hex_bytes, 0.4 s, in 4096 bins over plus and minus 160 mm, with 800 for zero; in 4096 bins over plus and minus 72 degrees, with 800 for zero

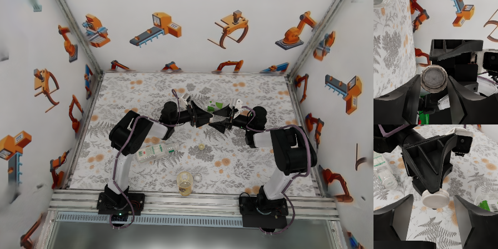R 114 801 484, -94 1 33, 33 1 94, 61. L 96 810 494, 96 2 28, 1 -100 3, 39. Camera 942, -1 87 49, 100 1 0

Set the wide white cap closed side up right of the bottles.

7FD7FD7FF7FD7FF8065D5800800800800800800A74
